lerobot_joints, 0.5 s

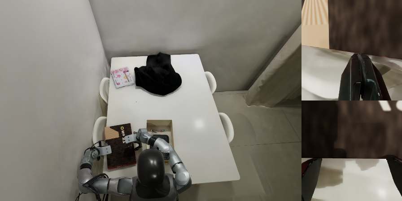R joints -96 4 72 55 23 34 60, 288 112 28, -8 37 -93, 99 16 -2, 81. L joints -17 94 -37 15 -20 -22 -29, 269 315 35, 52 -26 -82, -86 -15 -50, 0. Camera -94 23 1164, 54 -3 -84, -4 -100 1
{"right_j1.pos": -96.0, "right_j2.pos": 3.8, "right_j3.pos": 72.0, "right_j4.pos": 55.0, "right_j5.pos": 22.9, "right_j6.pos": 34.3, "right_j7.pos": 59.6, "right_grip.pos": 99, "left_j1.pos": -16.8, "left_j2.pos": 94.3, "left_j3.pos": -36.8, "left_j4.pos": 15.4, "left_j5.pos": -20.0, "left_j6.pos": -22.2, "left_j7.pos": -28.7, "left_grip.pos": 0}

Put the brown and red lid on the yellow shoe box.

{"right_j1.pos": -96.4, "right_j2.pos": 5.8, "right_j3.pos": 72.3, "right_j4.pos": 57.7, "right_j5.pos": 22.1, "right_j6.pos": 31.6, "right_j7.pos": 60.2, "right_grip.pos": 99, "left_j1.pos": -17.9, "left_j2.pos": 91.1, "left_j3.pos": -37.3, "left_j4.pos": 14.7, "left_j5.pos": -17.2, "left_j6.pos": -22.2, "left_j7.pos": -27.6, "left_grip.pos": 0}
